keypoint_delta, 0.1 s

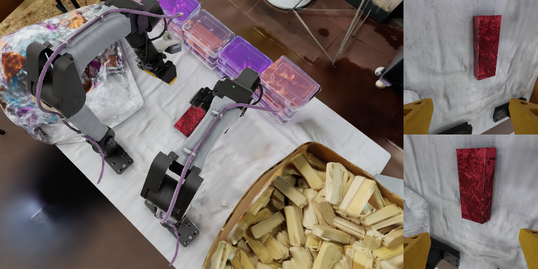R 16 744 275, -34 90 26, 71 43 -55, 84. L -121 728 386, 35 88 -31, 68 -47 -57, 70. Camera 893, 0 96 26, 100 0 0

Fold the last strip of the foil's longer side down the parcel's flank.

R449536541542550467567493445 L500500500503498497497502502
